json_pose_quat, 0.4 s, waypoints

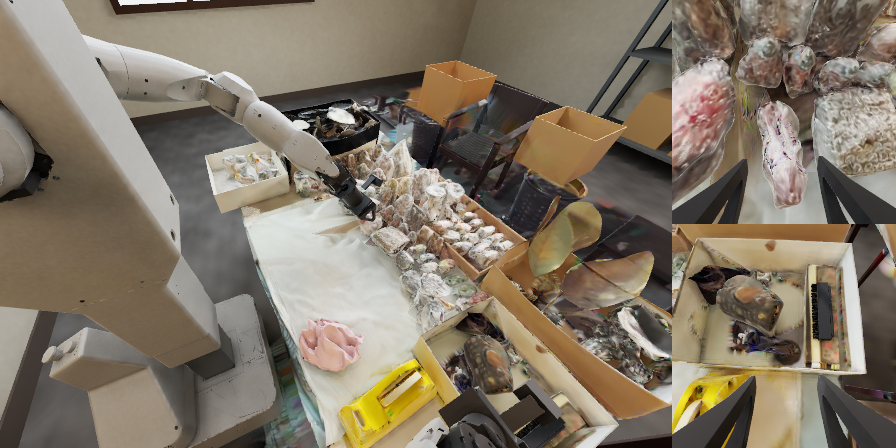R 554 -554 192, 66 4 -75, 7 -100 0, 49. L 653 35 95, 52 -8 -85, 11 -98 16, 56. Camera 298 -517 721, 28 64 -72, 92 -40 0
{"right": {"position": [0.554, -0.554, 0.192], "rotation": [0.012, -0.934, -0.032, -0.354], "gripper": 0.049}, "left": {"position": [0.653, 0.035, 0.095], "rotation": [0.063, 0.959, 0.073, 0.267], "gripper": 0.056}}

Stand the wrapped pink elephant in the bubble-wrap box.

{"right": {"position": [0.555, -0.554, 0.191], "rotation": [0.013, -0.934, -0.032, -0.355]}, "left": {"position": [0.655, 0.032, 0.080], "rotation": [0.066, 0.961, 0.064, 0.263], "gripper": 0.049}}
